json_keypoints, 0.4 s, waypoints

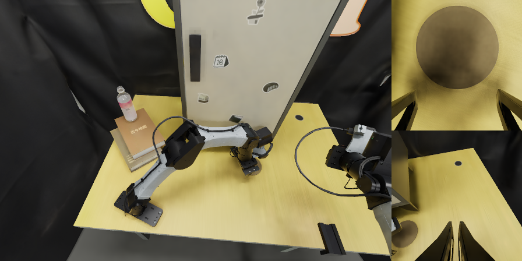R 367 -277 290, 82 8 -57, 10 -100 0, 9. L 353 -28 36, 12 -11 -99, -72 -69 -1, 94. Camera -111 1 781, 58 26 -77, 41 -91 0
{"right": {"points": [268.5, -286.5, 358.0, 365.3, -262.3, 289.6, 368.1, -291.6, 289.6]}, "left": {"points": [339.2, -14.4, 154.7, 312.3, -67.7, 36.0, 394.4, 11.6, 36.7]}}

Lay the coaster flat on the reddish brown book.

{"right": {"points": [268.5, -286.5, 358.0, 365.2, -262.0, 289.6, 368.1, -292.0, 289.6]}, "left": {"points": [340.6, -16.7, 118.9, 314.2, -71.0, 0.3, 396.6, 9.1, 1.0]}}
